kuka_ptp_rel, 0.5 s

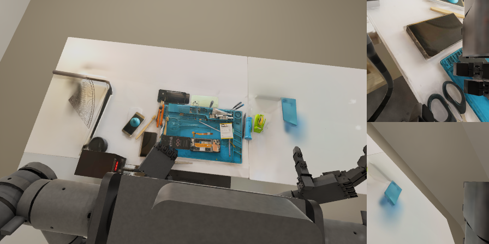R joints 84 -87 28 43 -92 -142 -1, 250 -449 307, 93 1 -37, -2 100 -2, 162, tips -100 4 163, -213 -171 120, -193 -197 119, -52 -80 42, -35 -102 40. L joints -38 -107 -78 67 -151 -58 31, 160 169 28, 6 26 -96, 97 23 12, 60, tips -107 46 148, -137 120 142, -104 127 147, -47 84 40, -29 104 40. Camera 87 50 1035, 29 4 -96, 14 -99 0

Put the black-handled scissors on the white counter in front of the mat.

L: PTP_REL {A1 0.70, A2 0.14, A3 0.09, A4 0.14, A5 -0.07, A6 -0.56, A7 0.19}
L: GRIP(56.4)
